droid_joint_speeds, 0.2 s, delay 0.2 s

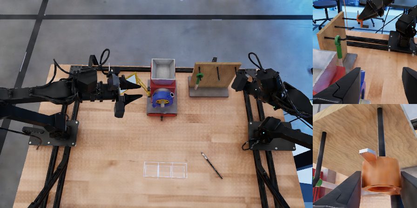R joints -43 35 37 -41 16 53, 186 -322 208, 71 37 -60, 1 -86 -52, 28. L joints 12 60 52 -6 0 -1, 67 92 325, 18 -95 -26, -98 -19 1, 33. Camera -308 19 1022, 43 1 -91, 2 -100 0

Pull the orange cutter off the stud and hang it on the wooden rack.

[-0.05, 0.07, -0.15, 0.22, -0.05, -0.05, 1.00, 0.00, 0.00, 0.00, 0.00, 0.00, 0.00, 0.58]
